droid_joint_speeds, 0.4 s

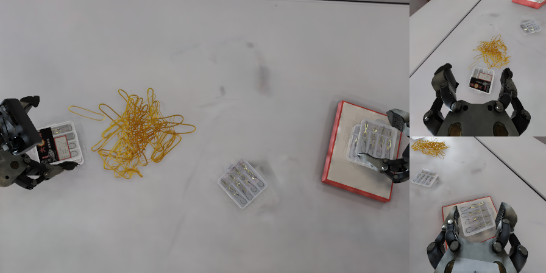R joints -62 -16 19 -99 -50 -6 -20, 375 -229 78, 61 68 -41, 78 -60 16, 87. L joints 56 -14 -15 -86 55 -19 36, 372 316 106, 54 -73 -42, -83 -53 -16, 101. Camera 152 200 883, 26 -15 -95, -4 -99 14

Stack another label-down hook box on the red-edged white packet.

[-0.01, -0.07, -0.01, 0.09, -0.03, 0.00, -0.04, 0.50, 0.00, 0.00, 0.00, 0.00, 0.00, 0.00, 0.00, 0.15]
